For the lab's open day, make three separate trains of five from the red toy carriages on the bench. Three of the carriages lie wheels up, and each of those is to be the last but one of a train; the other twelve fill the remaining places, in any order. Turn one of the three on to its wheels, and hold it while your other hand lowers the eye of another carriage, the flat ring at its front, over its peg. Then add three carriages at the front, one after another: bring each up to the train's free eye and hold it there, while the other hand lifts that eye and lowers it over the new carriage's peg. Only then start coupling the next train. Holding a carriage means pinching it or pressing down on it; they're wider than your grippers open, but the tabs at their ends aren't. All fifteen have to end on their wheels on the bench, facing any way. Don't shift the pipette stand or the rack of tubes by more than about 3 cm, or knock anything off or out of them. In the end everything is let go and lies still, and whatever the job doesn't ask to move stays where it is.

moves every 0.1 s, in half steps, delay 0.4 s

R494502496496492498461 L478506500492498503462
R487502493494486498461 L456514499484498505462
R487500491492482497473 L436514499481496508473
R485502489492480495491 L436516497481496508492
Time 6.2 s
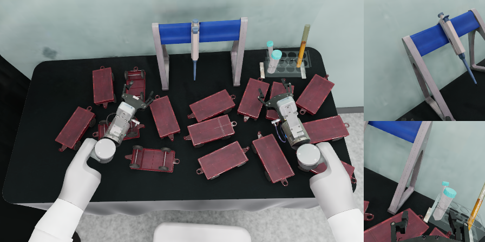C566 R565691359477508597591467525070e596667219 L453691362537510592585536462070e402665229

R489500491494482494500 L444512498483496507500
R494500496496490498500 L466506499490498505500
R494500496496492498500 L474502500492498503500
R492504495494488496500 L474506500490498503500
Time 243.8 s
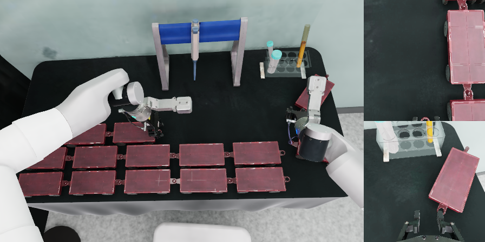C566 R587705342521571567596497474031e613646230 L468708328524597500499500400031e404611275

R516498503502528502500
R508500503502522504500
R506504502500516502500
R506510502500514502500
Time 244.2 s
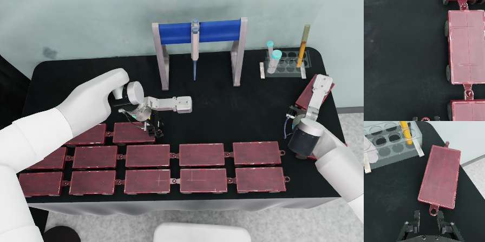C566 R592706342534571562589498454031e608651233 L468708328524597500499500400031e404611275

R504512504502514502500
R506508502500512500500
R502502500
R502498502
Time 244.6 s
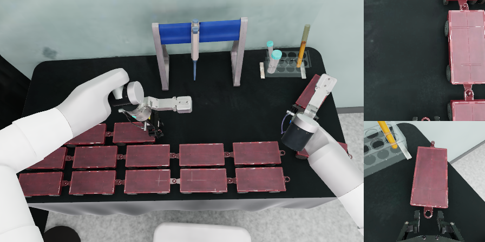C566 R594706342542571557581499441031e605653235 L468708328524597500500500400031e404611275

hold
hold
hold
hold
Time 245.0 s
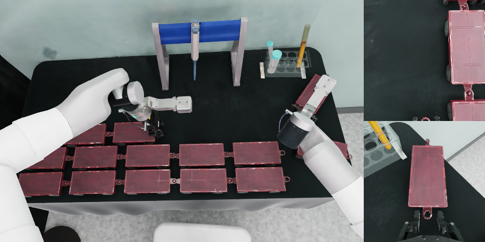C566 R594708342545571554577499437031e602655237 L468708328524597500500500400031e404611275

R502516504 L498506500
R502530506 L498510500
R502532504 L498512500
R502528502 L498514500
R502524502 L496514500
R500520500 L496512498
R500510498 L496512500500500502500
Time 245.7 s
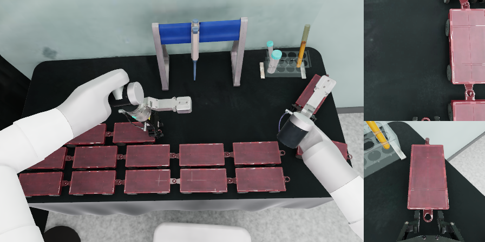C566 R595711343545571554577500436031e601655237 L468709328524597500500500400031e404611275

R500504498 L496514500
L496516500
L496518498
L496512500
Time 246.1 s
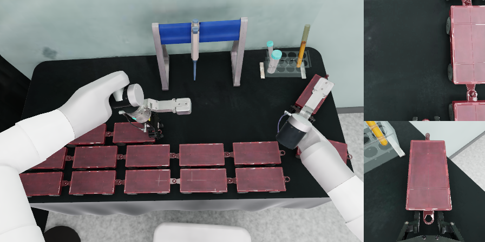C566 R596714344545571554577500436031e600656237 L467711328524597500500500400031e404613275

L498504500
hold
hold
hold
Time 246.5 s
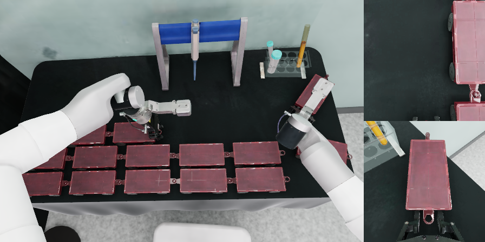C566 R595715344545571554577500436031e600656237 L467714328523597500500500400031e405614275

R500500500500500500469 L500500500500502500470
R500500500500500500469 L500500500500502500470
R500500500500500500480 L498500500500500500481
R500500500500500500483 L498500500500500500483
R500500500500500500483 L498500500500500500483
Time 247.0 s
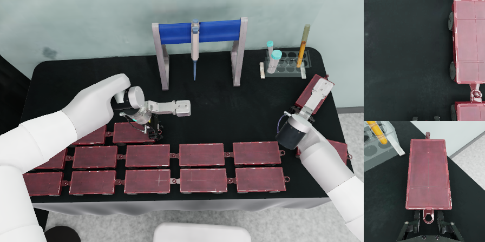C566 R595715344545571554577500436025e600656237 L467714328523597500500500400025e405614275

R500500500500500500483 L498500500500500500483
R500478500
R500454500
R504432502502498500490
R508422499502496498490
R508438497
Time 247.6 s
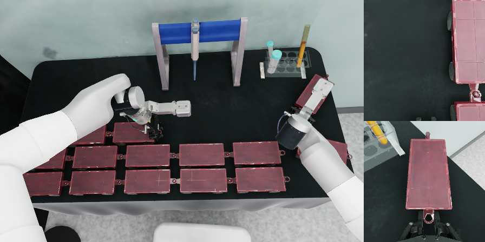C566 R595715343545571554577500436018e601656237 L467714328523597500500500400018e405614275

R523464480498484494490
R539486457493470489490
R556494441493468483490
R549496440493468483490
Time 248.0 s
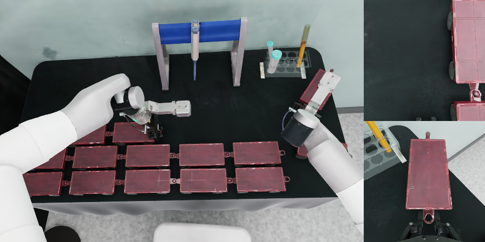C566 R596703342545571554578499438018e605652236 L467714328523597500500500400018e405614275

R550496442495468482490
R550496442497468482490
R521498458497466486490
R490500477497464492490
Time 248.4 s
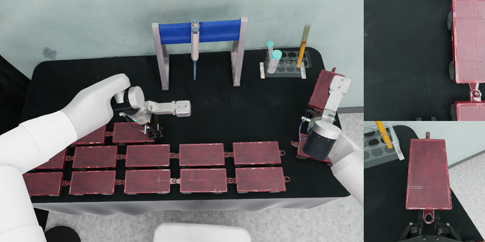C566 R603700335538570560589490455018e615644226 L467714328523597500500500400018e405614275

R463500495500462498490
R456500503500464500490
R448500506500464502490
R448500508502464504490
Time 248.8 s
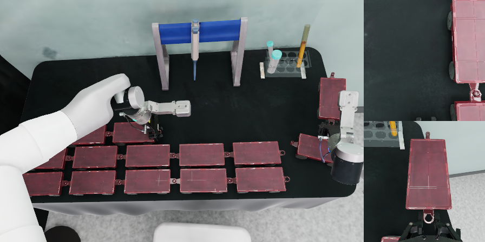C566 R608699326529568568596480479018e624629215 L467714328523597500500500400018e405614275

R451498510502464504490
R453498512500464502490
R455496512500464502490
R453496512502464502490
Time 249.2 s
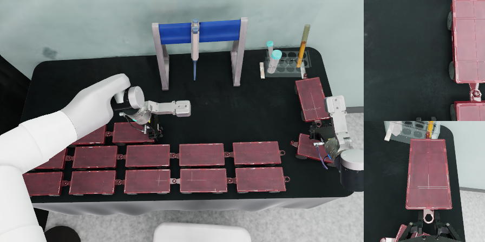C566 R597700326508568573598481506018e626624213 L467714328523597500500500400018e405614275

R451498512502464504490
R449496514500466504490
R451496516500466502490
R447494516502464504490
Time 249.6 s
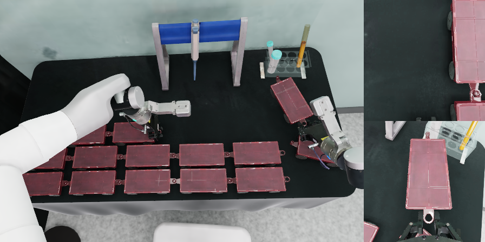C566 R586700327486568572593483533018e626624214 L467714328523597500500500400018e405614275

R447494516502464504490
R449496516500464504490
R439494513498466504490
R431494512498468504490
